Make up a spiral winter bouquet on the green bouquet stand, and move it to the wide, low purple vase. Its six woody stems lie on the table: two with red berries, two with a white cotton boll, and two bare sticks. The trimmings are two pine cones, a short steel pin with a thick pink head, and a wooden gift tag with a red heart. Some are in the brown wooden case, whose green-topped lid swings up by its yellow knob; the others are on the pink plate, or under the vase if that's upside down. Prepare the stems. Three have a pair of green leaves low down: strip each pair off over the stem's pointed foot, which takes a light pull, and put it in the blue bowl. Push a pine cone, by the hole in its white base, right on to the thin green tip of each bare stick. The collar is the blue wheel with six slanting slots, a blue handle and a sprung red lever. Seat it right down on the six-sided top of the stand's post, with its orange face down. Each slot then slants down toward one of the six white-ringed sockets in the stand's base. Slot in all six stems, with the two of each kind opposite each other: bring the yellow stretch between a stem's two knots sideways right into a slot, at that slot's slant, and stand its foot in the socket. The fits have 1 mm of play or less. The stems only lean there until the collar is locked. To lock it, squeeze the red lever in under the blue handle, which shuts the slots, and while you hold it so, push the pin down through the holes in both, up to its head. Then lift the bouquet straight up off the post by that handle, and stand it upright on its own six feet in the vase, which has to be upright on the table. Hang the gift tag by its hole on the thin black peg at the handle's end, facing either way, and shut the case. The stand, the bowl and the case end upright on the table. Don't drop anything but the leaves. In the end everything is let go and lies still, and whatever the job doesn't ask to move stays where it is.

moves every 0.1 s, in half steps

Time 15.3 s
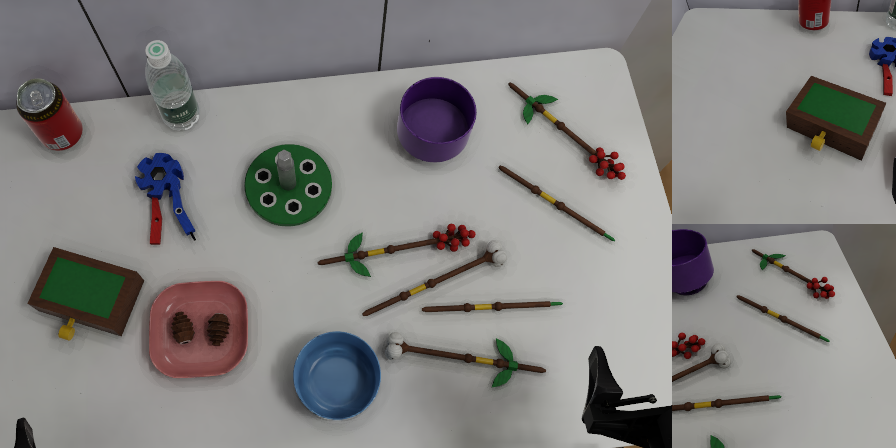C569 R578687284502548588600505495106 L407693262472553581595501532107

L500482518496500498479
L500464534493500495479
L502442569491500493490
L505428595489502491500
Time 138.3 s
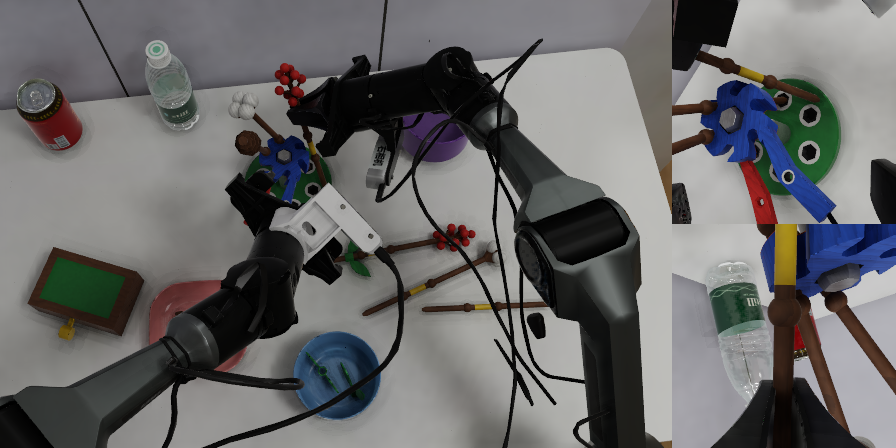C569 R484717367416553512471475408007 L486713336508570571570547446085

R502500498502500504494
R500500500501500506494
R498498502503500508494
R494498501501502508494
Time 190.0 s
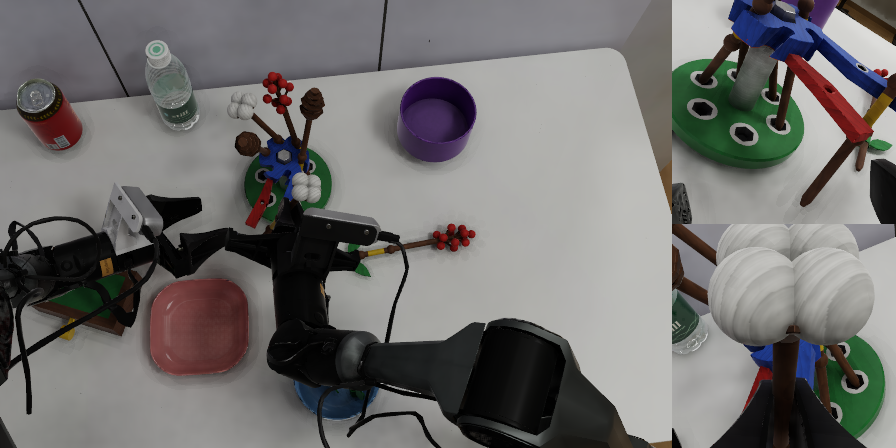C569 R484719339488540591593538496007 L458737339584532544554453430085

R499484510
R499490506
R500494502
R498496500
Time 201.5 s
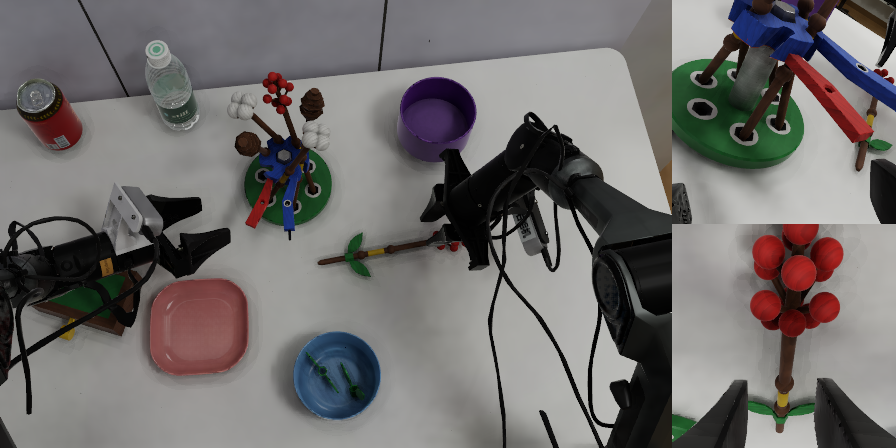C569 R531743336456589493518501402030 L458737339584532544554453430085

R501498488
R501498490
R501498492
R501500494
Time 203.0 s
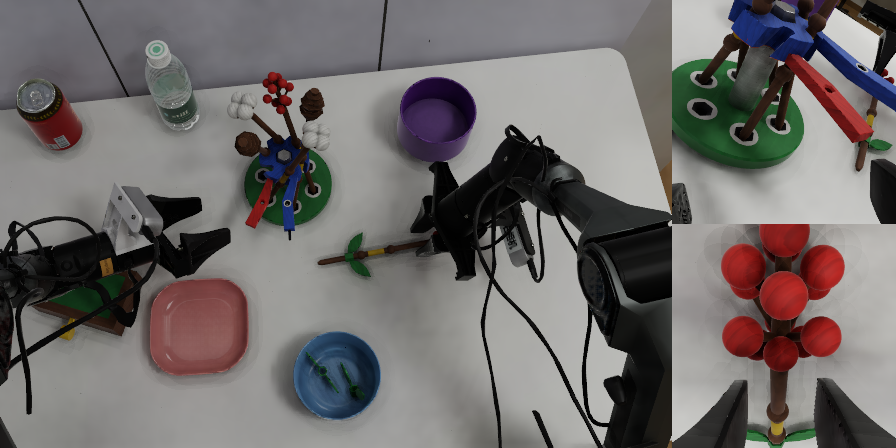C569 R528750334456590492517499401030 L458737339584532544554453430085

R480536500
R486524500
R490518501
R492512501
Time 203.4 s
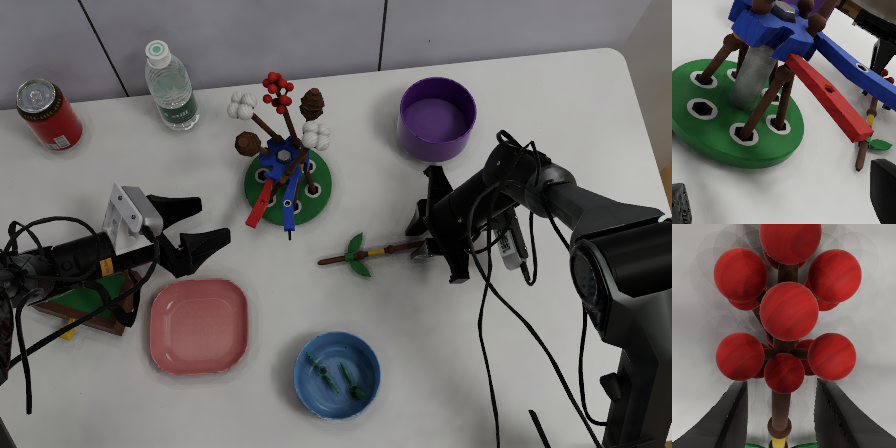C569 R527752334456589492517500401030 L458737339584532544554453430085

R494512501
R494512501500502500470
R494512501500502500470
R494510499500500500485
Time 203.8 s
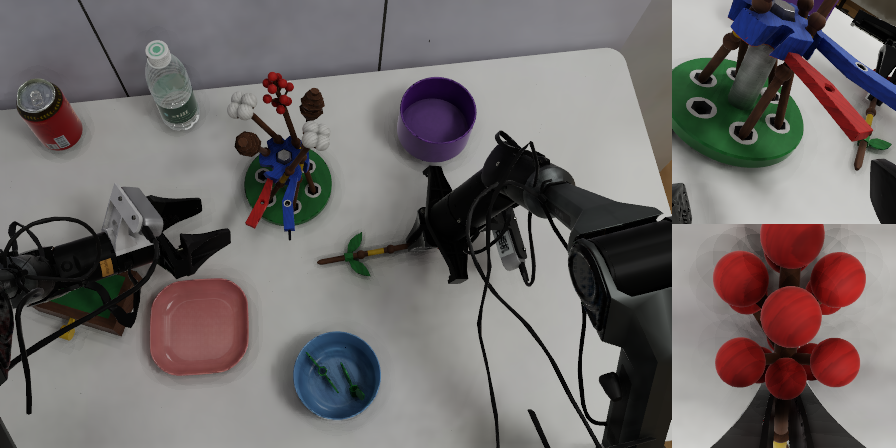C569 R526753334456589492516500401007 L458737339584532544554453430085

R496508500500500500494
R496506500500500500494
R496506498500500500494
R497506496
R498506496
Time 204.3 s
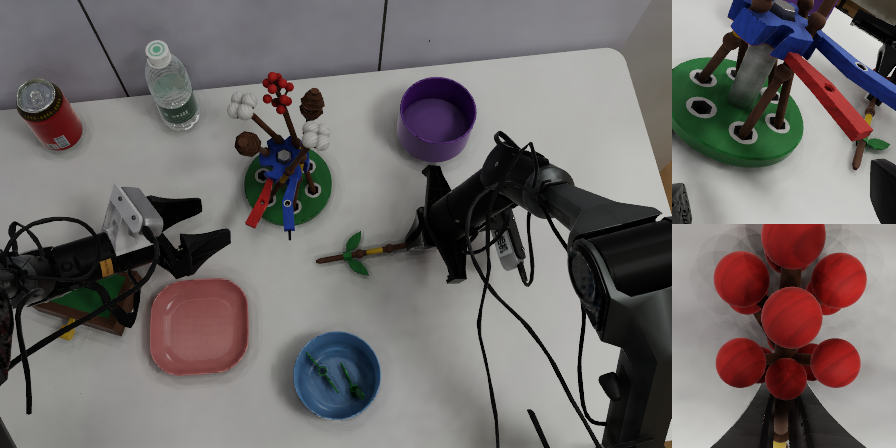C569 R526753334456589493516500401007 L458737339584532544554453430085

R498506496
R500506496
R500488496
R498472496
R500450496500498500494
R504426498
R510404503511494505494
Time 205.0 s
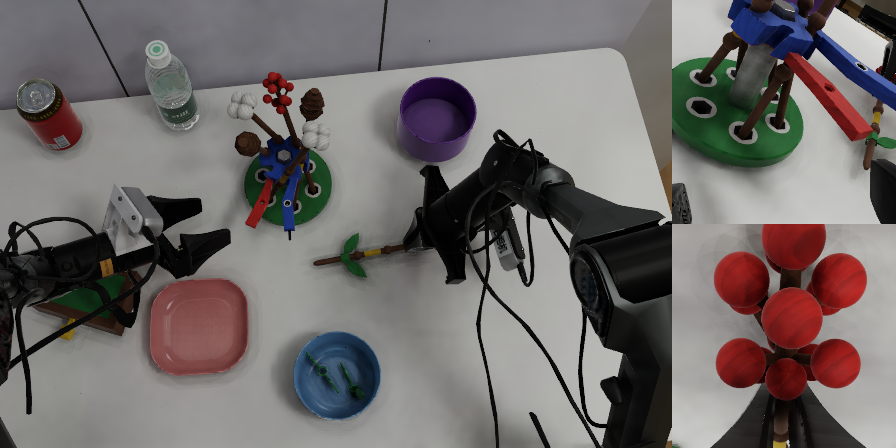C569 R525748333456589492517499402007 L458737339584532544554453430085

R513394506521490511494
R517392508531486514494
R523394507536484516494
R524396503540484517494 L514480504502502500460
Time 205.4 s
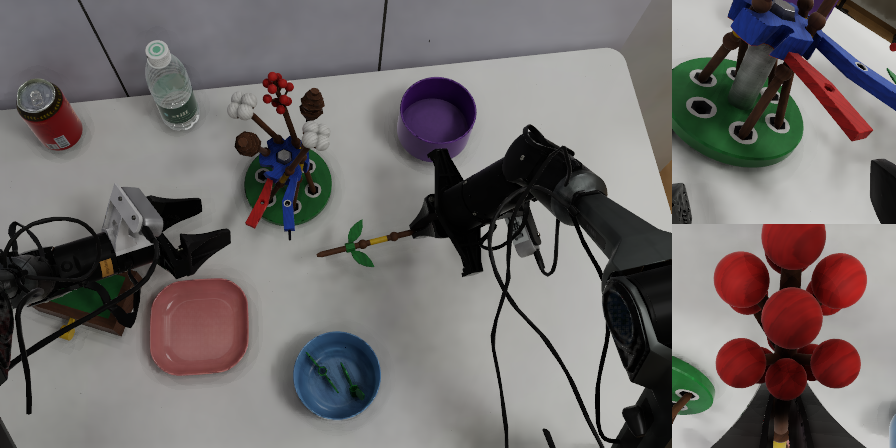C569 R526735334450586501525516404007 L458737339584532544554453430078

R524398501544484515494 L527460507506506501460
R523402497545484513494 L549430510510508501467
R524404499547484512494 L567408510514512502486
R524412499543488509494 L570408506514512502495
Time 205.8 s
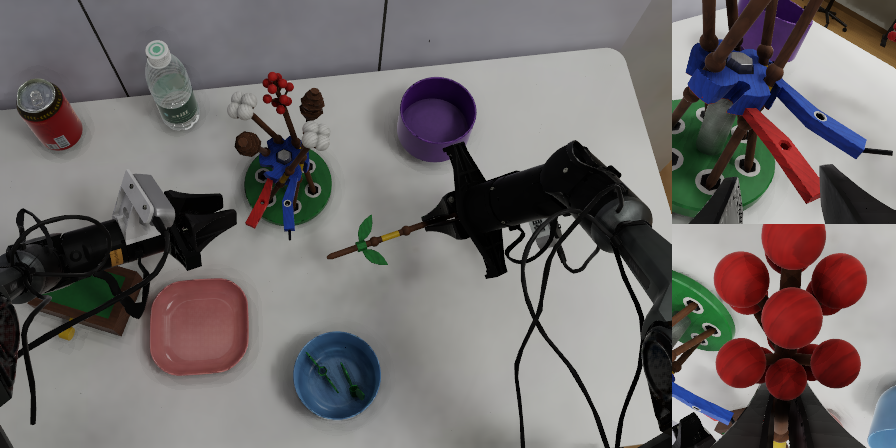C569 R529722332442580513532538413007 L465726340586529541550456425037

R522422499539490507494 L562416503512512501500
R520428498537492507494 L556426501510510501500
R521432496536492504494 L557432495510510501500
R521434496536492502494 L560434487508510501500
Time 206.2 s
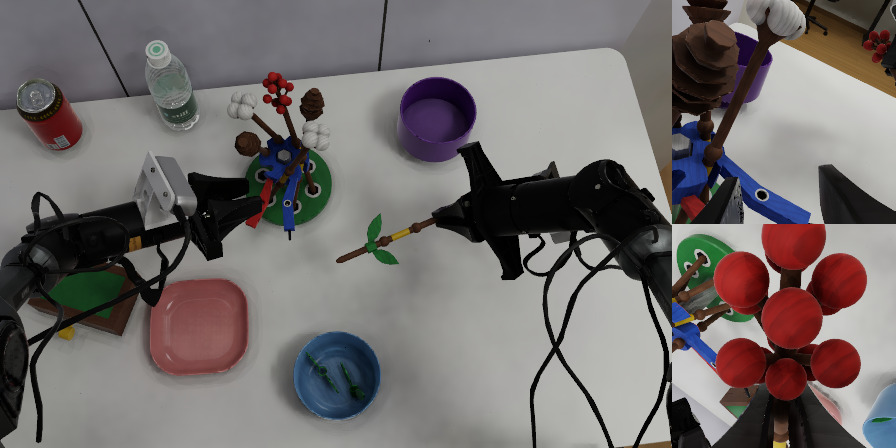C569 R531714331438575523536553424007 L475714339589526537545460420037

R521434494536494502494 L562436485506510501500
R521436494538494503494 L563440479504510498500
R521436492538494501494 L564444473502510498500
R519438492536494500494 L564446471500510498500
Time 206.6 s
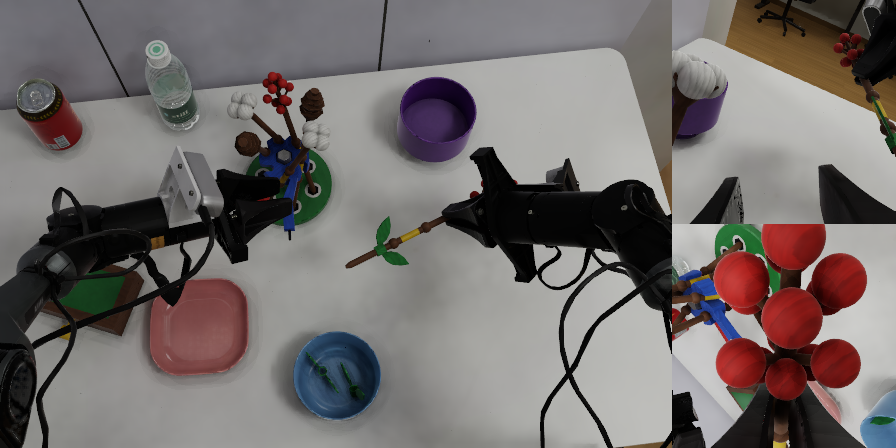C569 R532707329436570532539566436007 L485704334592524531538460417037

R519440490536494500494 L567454466498510500500
R519442490536496498494 L567460460494512499500
R519444490536496498494 L566464458494512499500
R517450492532498498494 L562472455492512499500
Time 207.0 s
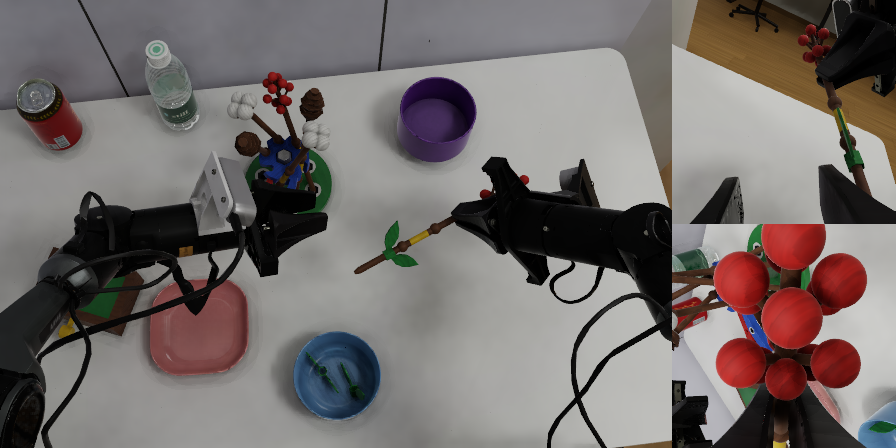C569 R534701327435564541542575449007 L496698326595523523531455416037

R515456494527498497494 L555480458490510501500
R515462496522500499494 L549486462490508501500
R512466497518500498494 L540490469492506503500
R512468499514500500494 L529494477496504503500
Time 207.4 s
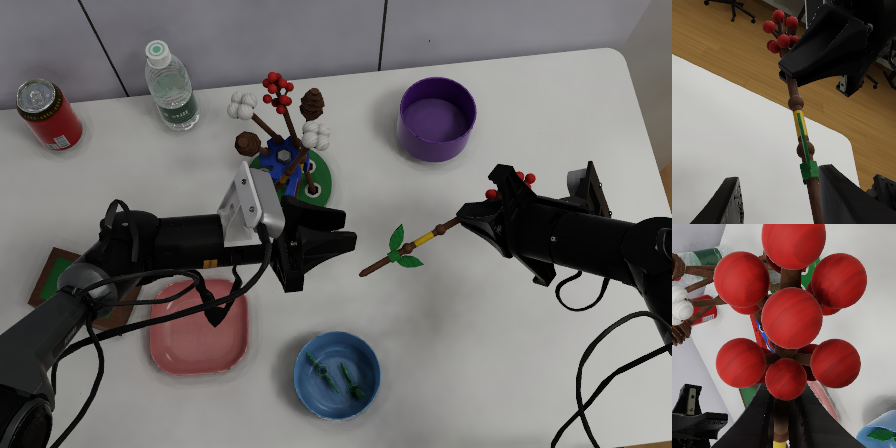C569 R535699326434561544543578456007 L503696320596523516526451417037

R510472499512502499494 L522498483496502503500
R508474499510502501494 L520500484496502503500
R508476501508502501494 L518502486
R508476501508502501494 L516502486498502502500
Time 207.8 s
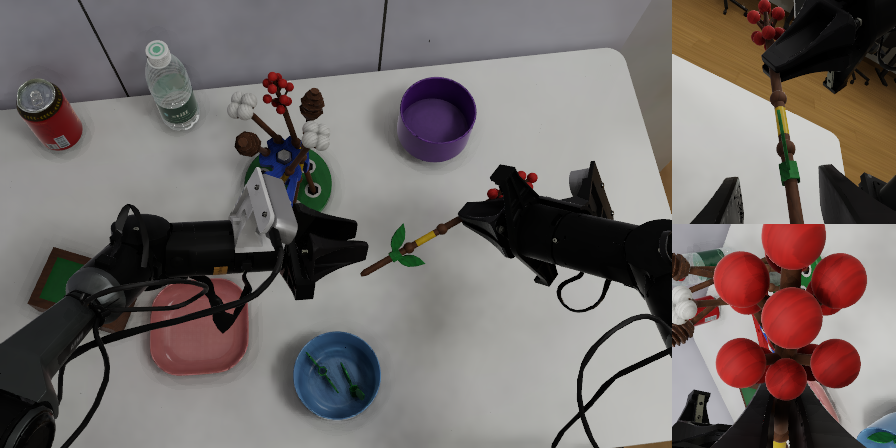C569 R535698326434560545543579457007 L506696317596524514525448418037

R508476501508502499494 L516502486498502502500
R506480501506502499494 L516500488498502502500
R502486500 L516498488496502502500
R502492502 L511498493
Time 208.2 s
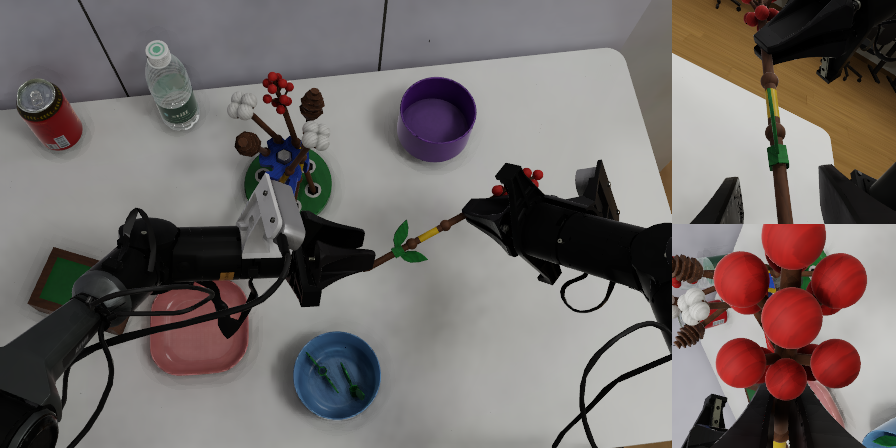C569 R536695326435559548542581459007 L508696315596524511523446419037

L508498497
L506498499
L504498500
hold
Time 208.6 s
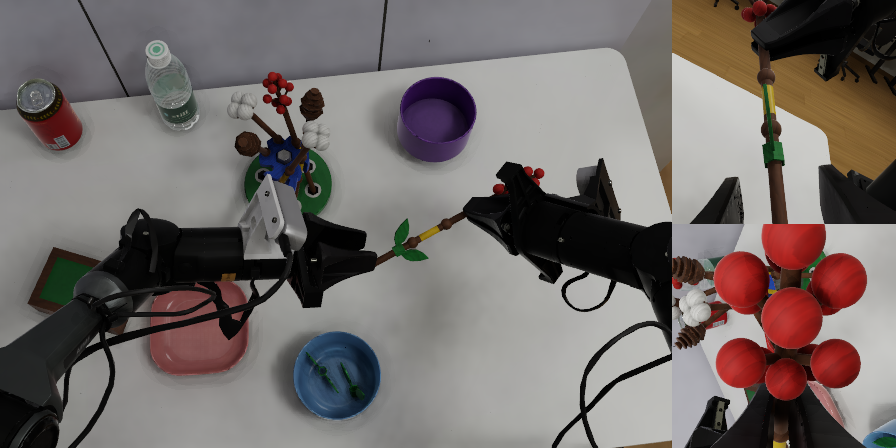C569 R536695326435559548543581459007 L509696314596524510523445419037

hold
hold
hold
hold
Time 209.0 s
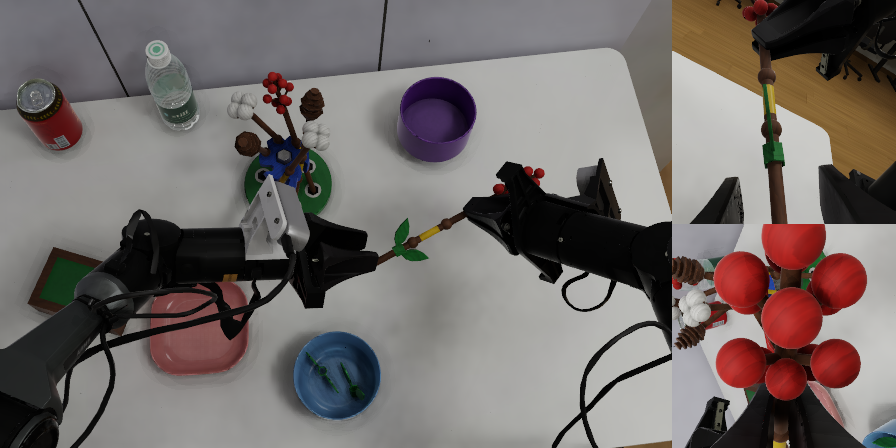C569 R536695326435559548543580459007 L509696314596525511523446419037

hold
hold
L510500503
L517502506504500500500
L527508507
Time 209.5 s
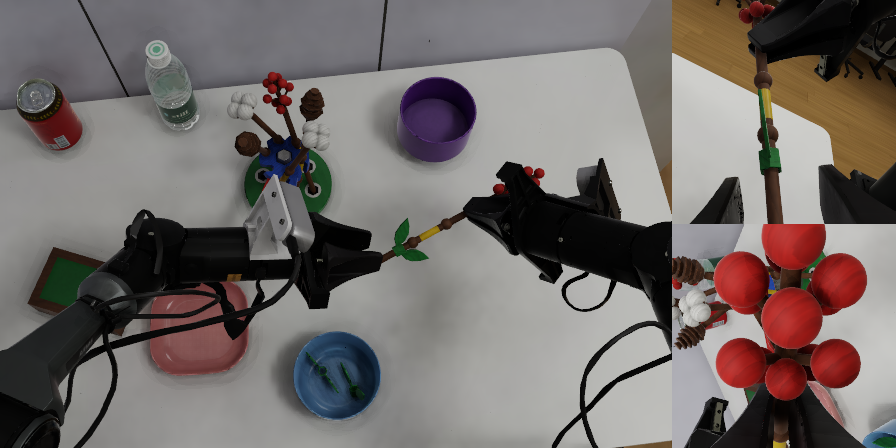C569 R536695326435559548543580459007 L510696314596526511523447419037

L533514508
L537520510
L539522511
L535518510
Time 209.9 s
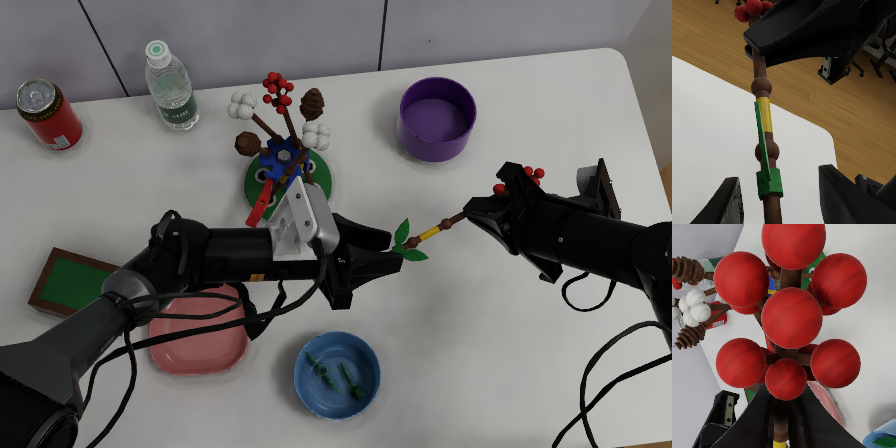C569 R536695326435559548543580459007 L517698314596526510523448418037

L529516512
L517512510
L507510509
L503508506
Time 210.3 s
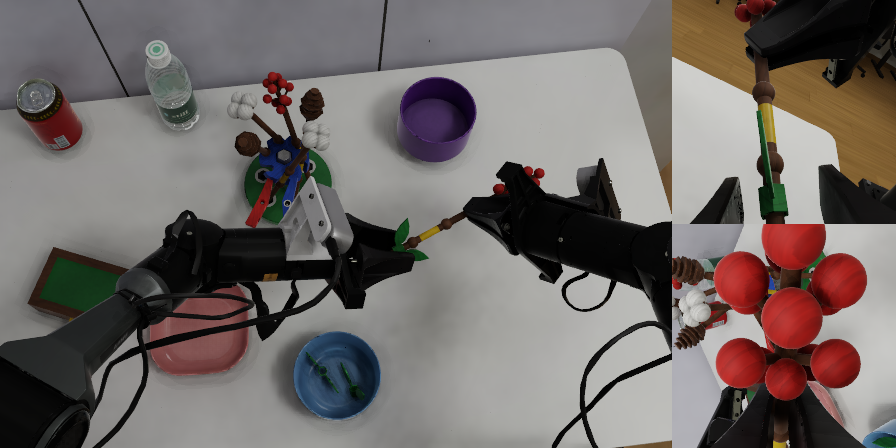C569 R536695326435559548543580459007 L519699315596526511523448418037

L501506506
L501508506500500500464
L501506506500500500464
L502506504500500500480
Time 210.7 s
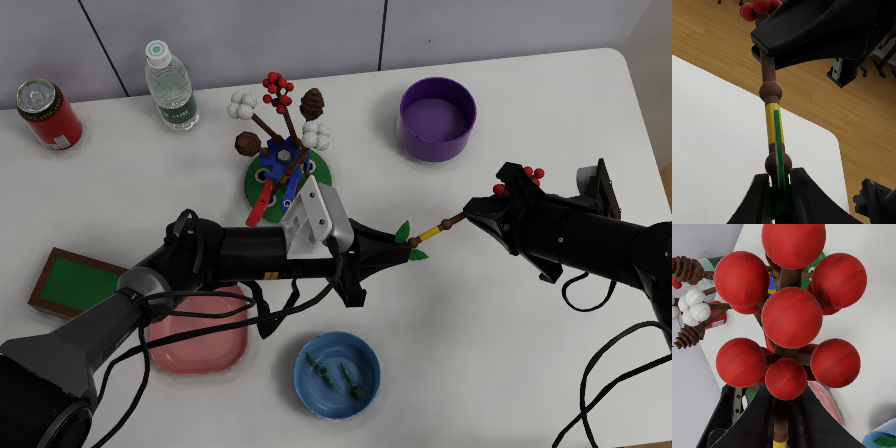C569 R536695326435559548543580459007 L519700315596526511524448418011

L502502500500500498491
L500502500500500500491
L500502500498500500491
hold
